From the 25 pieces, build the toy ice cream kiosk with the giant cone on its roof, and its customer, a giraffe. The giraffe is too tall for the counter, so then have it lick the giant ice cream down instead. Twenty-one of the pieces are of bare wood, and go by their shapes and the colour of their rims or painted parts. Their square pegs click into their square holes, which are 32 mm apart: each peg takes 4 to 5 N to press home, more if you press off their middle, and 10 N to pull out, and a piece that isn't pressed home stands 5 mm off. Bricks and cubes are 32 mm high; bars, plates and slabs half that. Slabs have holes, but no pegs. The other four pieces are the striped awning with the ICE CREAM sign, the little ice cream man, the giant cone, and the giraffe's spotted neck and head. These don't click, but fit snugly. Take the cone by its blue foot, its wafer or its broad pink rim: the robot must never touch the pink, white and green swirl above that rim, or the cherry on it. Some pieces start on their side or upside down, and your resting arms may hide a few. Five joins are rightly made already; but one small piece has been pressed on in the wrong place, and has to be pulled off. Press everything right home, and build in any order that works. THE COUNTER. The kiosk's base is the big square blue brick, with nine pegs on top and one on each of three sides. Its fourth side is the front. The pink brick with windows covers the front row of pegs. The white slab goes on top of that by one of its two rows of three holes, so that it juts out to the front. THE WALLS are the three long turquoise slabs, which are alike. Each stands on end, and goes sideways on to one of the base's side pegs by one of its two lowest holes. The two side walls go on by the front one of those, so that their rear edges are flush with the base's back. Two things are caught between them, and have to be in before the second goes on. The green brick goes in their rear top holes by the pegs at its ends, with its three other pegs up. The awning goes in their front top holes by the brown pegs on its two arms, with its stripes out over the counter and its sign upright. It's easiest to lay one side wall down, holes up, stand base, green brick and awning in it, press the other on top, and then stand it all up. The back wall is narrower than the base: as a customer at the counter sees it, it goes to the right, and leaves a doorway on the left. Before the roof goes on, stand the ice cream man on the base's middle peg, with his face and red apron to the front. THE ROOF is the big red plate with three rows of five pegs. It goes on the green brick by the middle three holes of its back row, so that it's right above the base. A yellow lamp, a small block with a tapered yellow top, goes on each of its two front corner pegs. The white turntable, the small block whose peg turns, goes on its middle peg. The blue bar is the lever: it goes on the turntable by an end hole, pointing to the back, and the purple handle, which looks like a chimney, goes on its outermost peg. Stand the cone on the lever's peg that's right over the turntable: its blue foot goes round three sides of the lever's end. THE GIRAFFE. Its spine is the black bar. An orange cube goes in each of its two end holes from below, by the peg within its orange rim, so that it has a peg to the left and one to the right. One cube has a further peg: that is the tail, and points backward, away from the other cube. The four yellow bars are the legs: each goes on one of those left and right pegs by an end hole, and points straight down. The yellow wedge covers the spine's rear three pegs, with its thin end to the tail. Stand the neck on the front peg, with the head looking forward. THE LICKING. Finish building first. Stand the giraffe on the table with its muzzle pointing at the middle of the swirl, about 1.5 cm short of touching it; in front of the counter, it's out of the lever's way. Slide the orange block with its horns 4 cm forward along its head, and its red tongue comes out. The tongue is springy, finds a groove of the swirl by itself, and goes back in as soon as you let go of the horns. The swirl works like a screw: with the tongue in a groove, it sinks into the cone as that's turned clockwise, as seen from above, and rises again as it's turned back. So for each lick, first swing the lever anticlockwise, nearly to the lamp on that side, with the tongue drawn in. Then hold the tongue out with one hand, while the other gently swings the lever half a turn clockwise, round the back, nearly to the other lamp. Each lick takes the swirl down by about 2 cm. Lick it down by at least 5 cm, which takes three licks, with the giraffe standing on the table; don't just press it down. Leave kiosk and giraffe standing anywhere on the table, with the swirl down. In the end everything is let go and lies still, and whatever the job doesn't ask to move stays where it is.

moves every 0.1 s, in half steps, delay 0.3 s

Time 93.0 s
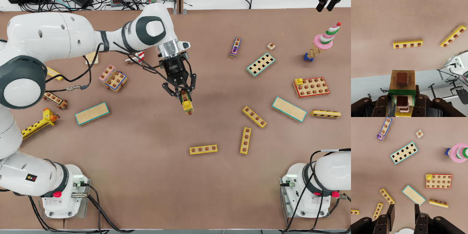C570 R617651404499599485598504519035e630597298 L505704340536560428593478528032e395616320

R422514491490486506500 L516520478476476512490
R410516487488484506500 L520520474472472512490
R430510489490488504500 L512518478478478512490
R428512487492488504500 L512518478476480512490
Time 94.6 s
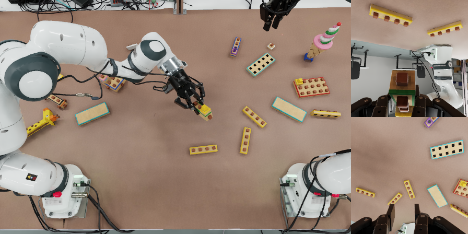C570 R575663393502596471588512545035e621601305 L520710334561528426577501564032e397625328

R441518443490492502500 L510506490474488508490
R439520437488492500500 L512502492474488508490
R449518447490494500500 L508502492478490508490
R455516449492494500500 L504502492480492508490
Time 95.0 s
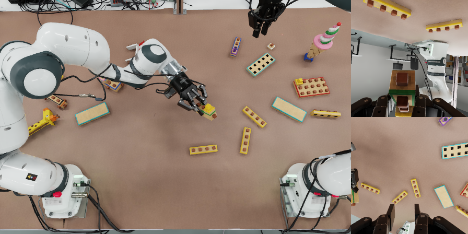C570 R566665387503595468585514550035e619601305 L523711333566520427573509568032e397627330

R463514455492496500500 L502502492484494508490
R467512457492498500500 L500502492484494508490
R471510462494498500500 L500500492486496508490
R473508466494500500500 L500500492486496508490
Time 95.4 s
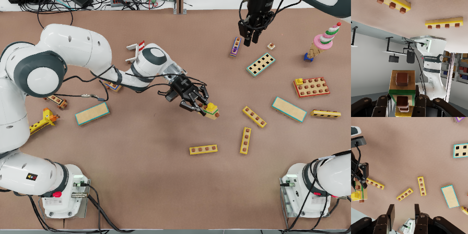C570 R559668381505594465582516554035e618601305 L525711333568514428570513570032e397629331

R477506468494500500500 L498500492488496508490
R478506472 L498500492488496508490
R480506474494500500500 L498500492488498508490
R480506474 L498502492488498510490
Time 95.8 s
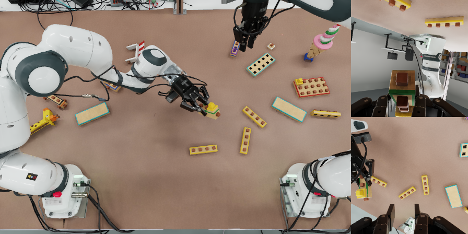C570 R555669377506593463581517556035e617601304 L526711333570512429569515571032e397630332

R480506474 L498502492490498508490
R484504478 L498500492490498508490
R488502482 L498500492490498508490
R490502484 L496500492492498508490
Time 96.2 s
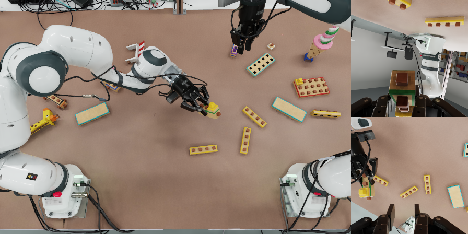C570 R554670375507592462580517558035e616601304 L526711333570511429569516571032e397631332

R492502486 L496500492492498508490
R494500488 L496500492492498508490
R496500490 L496500492492498508490
R496500490 L494500492492498508490
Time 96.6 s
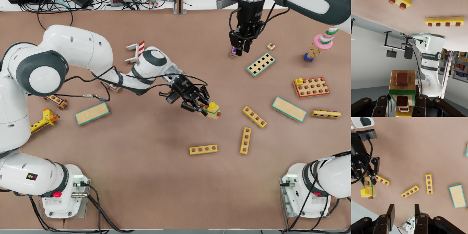C570 R553670374507592462580518557035e616601304 L527711333570511430568517571032e397631333

R496500490 L494500492492498508490
R496500490 L494500490494500506490
R496498492 L492502490494500506490
R496498492 L492504490494500506490
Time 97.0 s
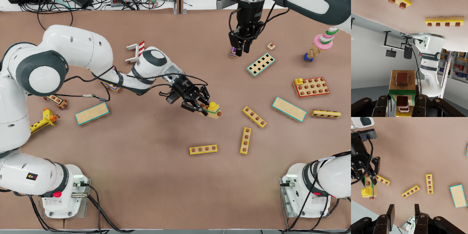C570 R553670374507592462580518557035e616601304 L527711334571511430568518571032e397631333

R496498492 L492504490494500506490
R496498492 L492504490494500506490
R496498492 L492502490494500506490
R498500494 L492502490496500506490
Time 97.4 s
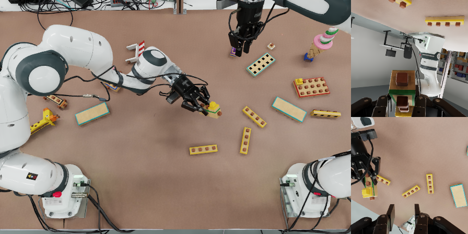C570 R552670373507592461580518557035e616601304 L527711334571510430568518571032e397631333

R500500496 L492502492
L492502492
L492502492
L492502492
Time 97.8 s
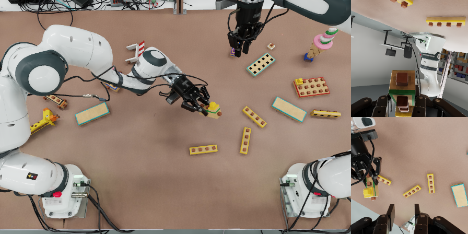C570 R552670373506592461581518556035e616601304 L527711333571510430568520571032e397631333

L494502492
L494502492
L494502494
L492502494
L492502496
L494502496
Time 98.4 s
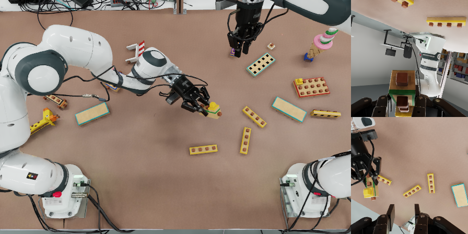C570 R552670372506592461581518556035e616601304 L527711333571510430567520571032e397631333

L494502494
L494502494
L494502494
R486506476496494500500 L496502494496500502490
R469516453494488500500 L498502496494498502490
R453524435492484498500 L502502496492498502490
R461520447494486498500 L504500498494498502490
R459522445494486498500 L504500498494498500490
R455522445494486500500 L506500500494496500490
R449528439492484500500 L506500500494496500490
